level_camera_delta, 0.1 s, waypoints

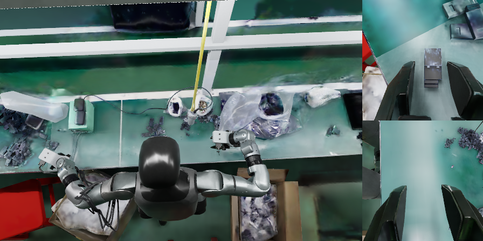R 148 1080 233, -66 75 2, 4 0 100, 35. L -564 1155 172, -61 73 30, 46 2 89, 34. Camera 1170, 1 96 30, 100 -1 0

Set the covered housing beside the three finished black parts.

R500500500500501500501 L507473501503499502501
